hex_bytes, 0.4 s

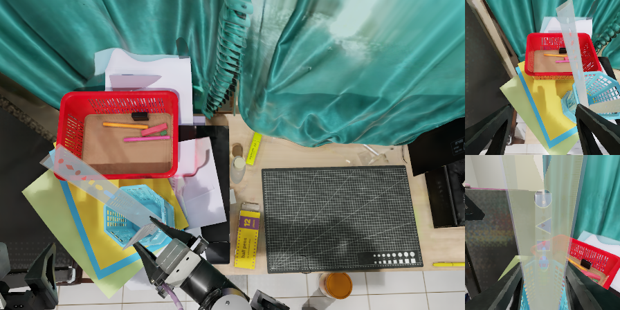R -112 549 17, -77 -3 63, 63 -1 77, 39. L -277 511 -13, -1 58 81, 100 -1 2, 64. Camera 768, 5 96 26, 100 -5 0

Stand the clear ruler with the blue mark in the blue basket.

7FB803807800800800B0280080080080080080046E
